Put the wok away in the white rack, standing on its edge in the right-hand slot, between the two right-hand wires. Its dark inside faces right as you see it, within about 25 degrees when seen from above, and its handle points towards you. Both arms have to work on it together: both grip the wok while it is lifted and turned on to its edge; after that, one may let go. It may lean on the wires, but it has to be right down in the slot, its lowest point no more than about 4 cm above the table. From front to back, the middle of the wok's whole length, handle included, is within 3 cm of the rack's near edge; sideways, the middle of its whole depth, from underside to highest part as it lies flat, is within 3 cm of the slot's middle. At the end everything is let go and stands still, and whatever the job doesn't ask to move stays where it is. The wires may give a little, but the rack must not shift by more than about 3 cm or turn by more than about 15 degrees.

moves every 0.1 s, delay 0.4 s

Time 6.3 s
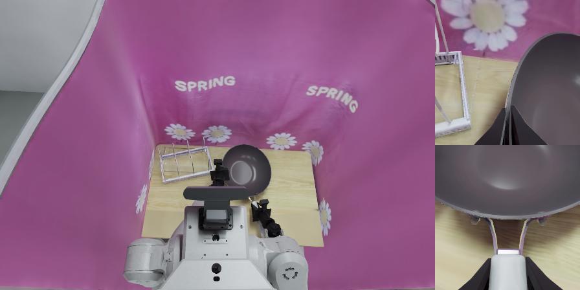C559 R557850364467544583594522526031e571802213 L512823412511542590599486494006e446823275

R476451539522499517490 L501432507516498514495
R473446539522498518490 L500436506515498515495e504497524
R472442538523498518490 L501441504514498515495e506497521
R472439536524497519490 L503446501513497515495
R473436533526497519490 L507452498512497515495
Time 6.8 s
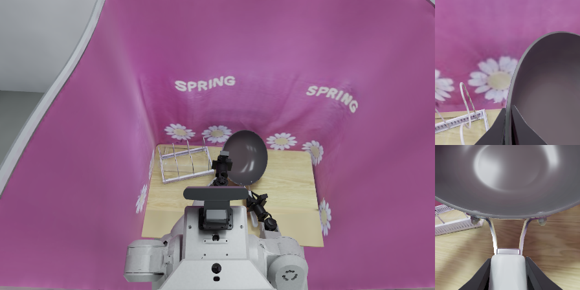C559 R547842378458513590586538534031e563810223 L511793417502520598599514495006e445822286

R472433532527497519490e489514541 L507455497513498516495
R472432529527496519490e493513543 L508460494513498516495e498495518
R473432527528495518490 L510465492513497516495e500496513
R477435523528495516490 L510474488512496514495
R478437521528496516490e492509546 L513479487511498513495
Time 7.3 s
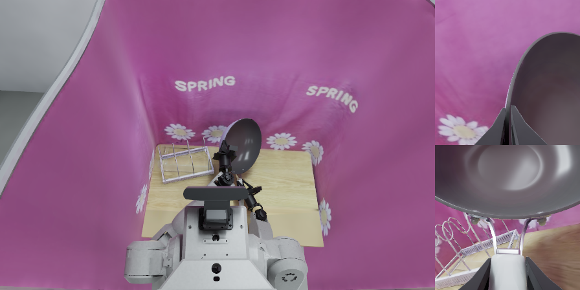C559 R534832392457482588572551546031e555817238 L513769418496498600591541504006e444819298

R480442519526496513490e498508544 L511486490510499511495
R482447516524496510490 L506493492509498509495e500501497
R488451511521497507490 L507499494506499507495e507504489
R490453506519498506490e502503527 L506503493503498505495
R493455502516498504490e509502518 L505500492501500502540
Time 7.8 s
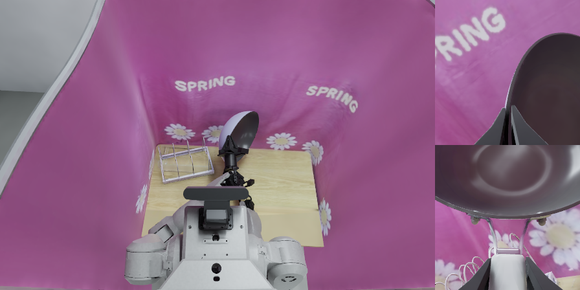C559 R522823403461451578556555562031e551821254 L518752413495473596579558521006e442817305

R497457499514499502490 L505497491500502500540
R499458498514499501490 L503489487501502499540e507504488
R498461496513499501490e508501508 L499480484502501499532e510505486
R498463496512499501490e510501507 L498477481503502498519
R499464496512500500490 L500475481503503498507
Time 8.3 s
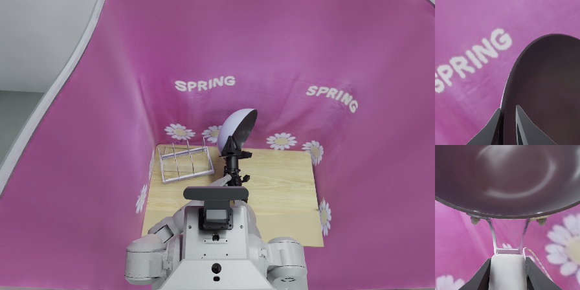C559 R519820408463442573550553568031e552822264 L522751410499467594575562523035e442818304

R499471497510500499490 L497472482504502498500e505502494
R497482498506500500490 L496471483504502498500e508503492
R498495500 L495475484503502498500
R501504501e510500500 L497477484502502498500
R502505500e510500499 L496485490e503500499
